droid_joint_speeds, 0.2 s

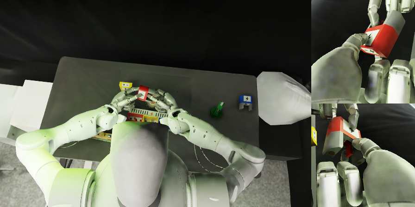R joints 49 -45 13 102 -14 -25 11, 464 -15 180, 28 95 9, -70 14 70, 20, tips -49 -76 197, -46 -102 196, -29 -73 101, -9 -77 96, 10 -85 87. L joints 66 -49 -8 94 0 -10 23, 467 30 181, 16 -96 22, 74 -3 -67, 30, tips -45 77 196, -46 117 195, -23 80 98, -2 81 92, 15 86 84. Camera 33 -36 1199, 35 -1 -94, 1 -100 1

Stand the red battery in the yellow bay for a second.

[-0.06, -0.20, 0.02, 0.06, 0.03, 0.14, 0.07, 0.77, 0.000, 0.000, 0.000, 0.000, 0.000, 0.000, 0.000, 0.000, 0.000, 0.000, 0.000, 0.000, 0.000, 0.000, 0.000, 0.00, -0.05, 0.00, 0.03, 0.00, 0.01, 0.00, 1.00, 0.000, 0.000, 0.000, 0.000, 0.000, 0.000, 0.000, 0.000, 0.000, 0.000, 0.000, 0.000, 0.000, 0.000, 0.000]
